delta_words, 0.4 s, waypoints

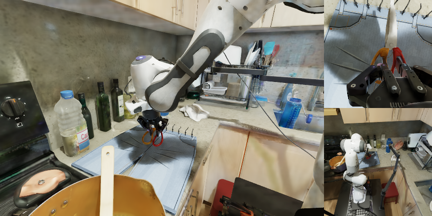R -29 350 628, 11 94 32, 96 -1 -29, 26. Camera 432, 0 34 94, 100 -1 0

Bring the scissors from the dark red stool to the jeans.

R left 25 up 3 away 22 tipaway 2 close 26
